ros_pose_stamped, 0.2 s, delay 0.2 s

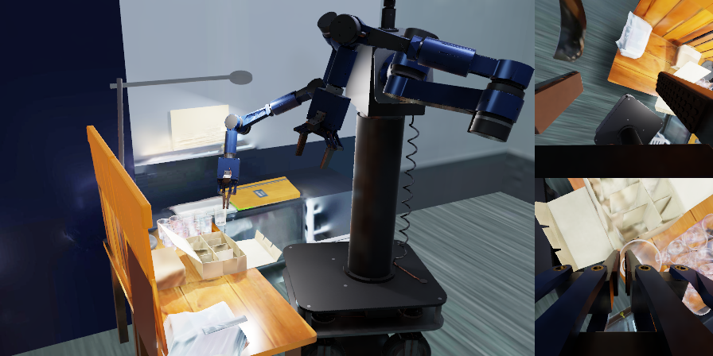R 473 -187 148, 12 45 -89, 99 -15 6, 5. L 275 463 529, 29 2 -96, 61 -77 17, 75. Camera 519 1712 949, -10 -93 -34, -99 11 0
right_pose: {position: {x: 0.4730, y: -0.1868, z: 0.1478}, orientation: {x: -0.731, y: -0.639, z: -0.198, w: 0.134}}
right_gripper: {position: 0.0054}
left_pose: {position: {x: 0.2752, y: 0.4627, z: 0.5287}, orientation: {x: 0.930, y: 0.336, z: 0.141, w: 0.042}}
left_gripper: {position: 0.0754}

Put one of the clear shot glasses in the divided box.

right_pose: {position: {x: 0.4629, y: -0.0927, z: 0.1591}, orientation: {x: -0.683, y: -0.689, z: -0.189, w: 0.153}}
right_gripper: {position: 0.0000}
left_pose: {position: {x: 0.2752, y: 0.4629, z: 0.5287}, orientation: {x: 0.930, y: 0.336, z: 0.141, w: 0.042}}
